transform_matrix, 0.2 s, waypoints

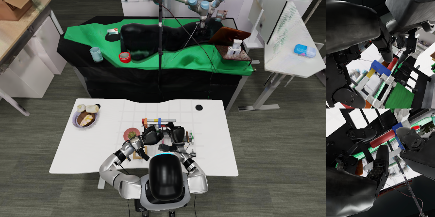R 371 -42 181, 74 51 -44, 51 -1 86, 21, tips -8 73 127, 1 103 125, -44 50 62. L 334 40 189, 77 -9 -63, 11 99 0, 76, tips -19 -41 127, -21 -130 126, -52 -47 58. Camera -146 11 1138, 57 -3 -82, -7 -100 -1
right matrix: -0.434 0.509 0.743 0.371 0.861 -0.007 0.508 -0.042 0.264 0.861 -0.435 0.181; gripper: 0.021; thumb: -0.008 0.073 0.127; index: 0.001 0.103 0.125; middle: -0.044 0.050 0.062
left matrix: -0.628 0.112 0.770 0.334 0.067 0.994 -0.089 0.040 -0.776 -0.004 -0.631 0.189; gripper: 0.076; thumb: -0.019 -0.041 0.127; index: -0.021 -0.130 0.126; middle: -0.052 -0.047 0.058

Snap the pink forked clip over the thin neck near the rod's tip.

right matrix: -0.433 0.506 0.746 0.371 0.862 -0.009 0.506 -0.043 0.263 0.862 -0.433 0.183; gripper: 0.029
left matrix: -0.628 0.113 0.770 0.334 0.069 0.994 -0.089 0.040 -0.775 -0.003 -0.632 0.189; gripper: 0.081
